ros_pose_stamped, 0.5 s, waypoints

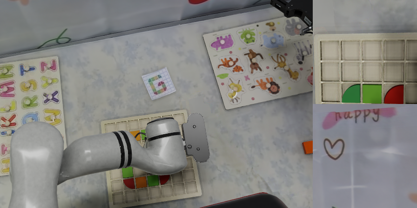R 519 -332 239, 94 24 -24, 24 -97 -2, 64. L 268 38 21, 9 7 -99, -99 11 -8, 23. Camera 127 58 976, 27 -7 -96, -24 -97 0
right_pose: {position: {x: 0.5192, y: -0.3318, z: 0.2388}, orientation: {x: -0.784, y: -0.090, z: -0.609, w: 0.083}}
right_gripper: {position: 0.0642}
left_pose: {position: {x: 0.2680, y: 0.0379, z: 0.0206}, orientation: {x: -0.669, y: 0.741, z: -0.003, w: 0.056}}
left_gripper: {position: 0.0234}

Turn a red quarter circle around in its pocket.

left_pose: {position: {x: 0.2670, y: 0.0370, z: 0.0186}, orientation: {x: -0.668, y: 0.742, z: -0.002, w: 0.057}}
left_gripper: {position: 0.0209}
